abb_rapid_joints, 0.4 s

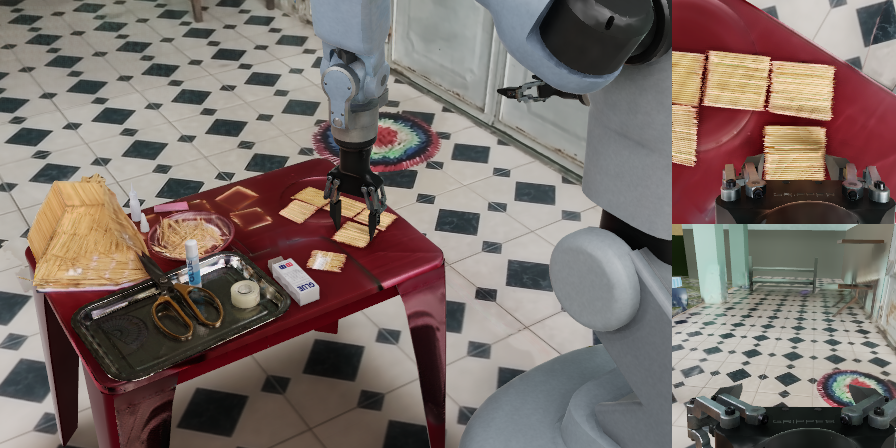R joints -75 81 33 115 7 -24 -6, 537 -232 124, 95 11 -29, 12 -99 2, 103. L joints 121 68 -41 -104 -102 22 8, 401 241 12, 0 -1 -100, -87 -49 1, 62. Camera -577 893 793, 71 -45 -55, -53 -85 0
T_ROB_R: MoveAbsJ [-75.0,80.8,33.3,114.6,7.4,-24.4,-6.2], vmax, fine, tool0;
T_ROB_R: g_MoveTo 103.4;
T_ROB_L: MoveAbsJ [120.7,67.9,-41.4,-103.5,-101.5,22.4,8.4], vmax, fine, tool0;
T_ROB_L: g_MoveTo 62.4;

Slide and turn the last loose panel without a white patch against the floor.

T_ROB_L: MoveAbsJ [122.0,69.9,-39.9,-96.4,-95.4,20.1,16.2], vmax, fine, tool0;
T_ROB_L: g_MoveTo 59.1;
